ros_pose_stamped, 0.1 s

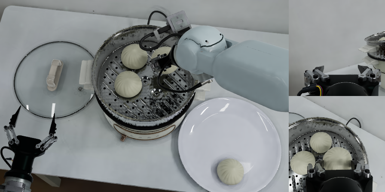R 598 -42 229, 37 23 -90, 53 -85 0, 69. L 425 286 194, 100 -2 -7, -4 -97 -26, 90. Camera 112 -37 1138, 38 4 -92, 11 -99 0
right_pose: {position: {x: 0.5981, y: -0.0421, z: 0.2288}, orientation: {x: -0.937, y: -0.267, z: -0.215, w: 0.063}}
right_gripper: {position: 0.0689}
left_pose: {position: {x: 0.4251, y: 0.2858, z: 0.1938}, orientation: {x: -0.725, y: 0.102, z: -0.676, w: 0.083}}
left_gripper: {position: 0.0898}

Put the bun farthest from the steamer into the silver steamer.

right_pose: {position: {x: 0.5970, y: -0.0341, z: 0.1808}, orientation: {x: -0.942, y: -0.255, z: -0.211, w: 0.057}}
right_gripper: {position: 0.0645}
